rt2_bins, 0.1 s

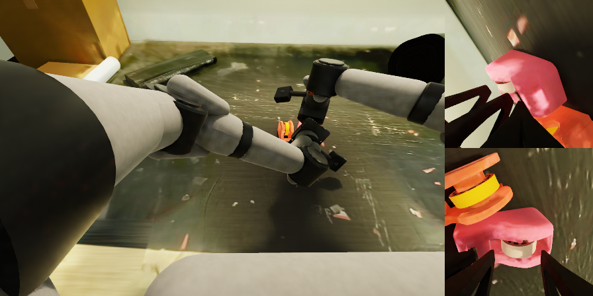R 587 -203 61, 29 -14 -95, 86 -39 32, 44. L 547 -183 45, 84 -29 -45, -24 54 -81, 0. Base. Camera 62 59 480, 70 0 -72, 0 -100 -1

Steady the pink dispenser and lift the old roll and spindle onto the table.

0 129 128 127 128 128 128 127 128 128 128 128 128 128 255 128 128 128
